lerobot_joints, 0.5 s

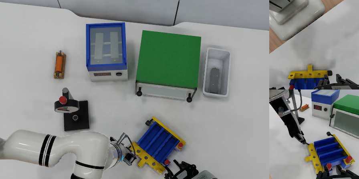R joints -16 93 -148 -113 -5 27 21, 217 -92 68, 52 47 -71, 67 -74 0, 23. L joints -52 -102 153 105 -36 -76 117, 250 47 68, 22 -15 -97, 54 84 -1, 23. Camera 115 3 1025, 31 4 -95, 12 -99 0
{"right_j1.pos": -16.0, "right_j2.pos": 93.0, "right_j3.pos": -147.5, "right_j4.pos": -113.2, "right_j5.pos": -5.2, "right_j6.pos": 27.2, "right_j7.pos": 21.4, "right_grip.pos": 39, "left_j1.pos": -52.0, "left_j2.pos": -102.1, "left_j3.pos": 152.8, "left_j4.pos": 104.9, "left_j5.pos": -36.3, "left_j6.pos": -75.9, "left_j7.pos": 117.4, "left_grip.pos": 39}

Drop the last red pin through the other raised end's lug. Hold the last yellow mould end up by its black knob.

{"right_j1.pos": -12.6, "right_j2.pos": 98.2, "right_j3.pos": -147.1, "right_j4.pos": -105.8, "right_j5.pos": -5.1, "right_j6.pos": 26.0, "right_j7.pos": 21.5, "right_grip.pos": 39, "left_j1.pos": -50.6, "left_j2.pos": -104.7, "left_j3.pos": 155.0, "left_j4.pos": 97.2, "left_j5.pos": -34.4, "left_j6.pos": -70.4, "left_j7.pos": 119.9, "left_grip.pos": 40}
